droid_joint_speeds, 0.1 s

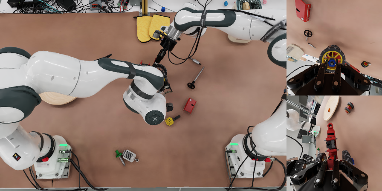R joints -5 48 47 -93 16 115 -42, 436 -42 159, -56 50 -65, 68 -16 -71, 18. L joints -42 24 -34 -117 80 125 36, 318 -50 177, 71 -9 -70, -15 95 -27, 32. Camera -84 15 1045, 36 1 -93, -1 -100 -1

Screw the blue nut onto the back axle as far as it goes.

[0.00, 0.00, -0.01, 0.00, 0.00, 0.00, 0.00, 1.00, 0.04, -0.02, -0.03, -0.03, 0.04, 0.04, 1.13, 1.00]
